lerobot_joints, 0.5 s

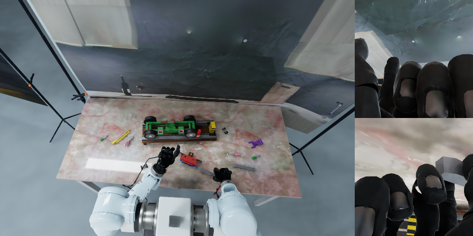R joints -133 -58 87 -116 -68 11 2, 285 -238 35, 15 48 -87, -93 36 3, 13, tips -23 -130 201, -1 -152 184, -7 -127 125, 12 -123 117, 18 -112 91. L joints 99 -70 -55 -92 97 22 62, 365 -4 244, 64 -75 -14, 24 3 97, 31, tips -11 126 211, 7 155 200, 4 121 123, 13 120 110, 29 119 94. Camera -91 -23 1274, 54 3 -84, 5 -100 0
{"right_j1.pos": -133.0, "right_j2.pos": -58.5, "right_j3.pos": 87.3, "right_j4.pos": -115.5, "right_j5.pos": -68.5, "right_j6.pos": 10.8, "right_j7.pos": 1.5, "right_grip.pos": 13, "right_thumb_x.pos": -23.4, "right_thumb_y.pos": -129.6, "right_thumb_z.pos": 200.8, "right_index_x.pos": -1.3, "right_index_y.pos": -151.8, "right_index_z.pos": 184.2, "right_middle_x.pos": -6.5, "right_middle_y.pos": -127.1, "right_middle_z.pos": 124.5, "right_ring_x.pos": 12.3, "right_ring_y.pos": -123.0, "right_ring_z.pos": 116.7, "right_little_x.pos": 18.3, "right_little_y.pos": -112.1, "right_little_z.pos": 91.2, "left_j1.pos": 99.1, "left_j2.pos": -69.6, "left_j3.pos": -55.5, "left_j4.pos": -92.1, "left_j5.pos": 97.2, "left_j6.pos": 21.9, "left_j7.pos": 62.0, "left_grip.pos": 34, "left_thumb_x.pos": -11.3, "left_thumb_y.pos": 126.3, "left_thumb_z.pos": 211.2, "left_index_x.pos": 6.8, "left_index_y.pos": 155.0, "left_index_z.pos": 200.0, "left_middle_x.pos": 4.2, "left_middle_y.pos": 120.8, "left_middle_z.pos": 123.3, "left_ring_x.pos": 12.6, "left_ring_y.pos": 119.8, "left_ring_z.pos": 109.9, "left_little_x.pos": 28.5, "left_little_y.pos": 118.7, "left_little_z.pos": 94.3}

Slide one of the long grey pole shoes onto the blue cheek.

{"right_j1.pos": -131.6, "right_j2.pos": -59.3, "right_j3.pos": 86.0, "right_j4.pos": -112.3, "right_j5.pos": -69.0, "right_j6.pos": 10.5, "right_j7.pos": -0.5, "right_grip.pos": 0, "right_thumb_x.pos": -23.5, "right_thumb_y.pos": -129.9, "right_thumb_z.pos": 200.7, "right_index_x.pos": -1.3, "right_index_y.pos": -151.9, "right_index_z.pos": 184.2, "right_middle_x.pos": -6.6, "right_middle_y.pos": -127.1, "right_middle_z.pos": 124.5, "right_ring_x.pos": 12.3, "right_ring_y.pos": -123.0, "right_ring_z.pos": 116.7, "right_little_x.pos": 18.3, "right_little_y.pos": -112.1, "right_little_z.pos": 91.2, "left_j1.pos": 99.1, "left_j2.pos": -69.6, "left_j3.pos": -55.5, "left_j4.pos": -92.1, "left_j5.pos": 97.2, "left_j6.pos": 21.9, "left_j7.pos": 62.0, "left_grip.pos": 37, "left_thumb_x.pos": -10.4, "left_thumb_y.pos": 126.7, "left_thumb_z.pos": 210.9, "left_index_x.pos": 7.2, "left_index_y.pos": 154.2, "left_index_z.pos": 199.4, "left_middle_x.pos": 4.2, "left_middle_y.pos": 120.8, "left_middle_z.pos": 123.3, "left_ring_x.pos": 12.6, "left_ring_y.pos": 119.8, "left_ring_z.pos": 109.9, "left_little_x.pos": 28.4, "left_little_y.pos": 118.7, "left_little_z.pos": 94.2}
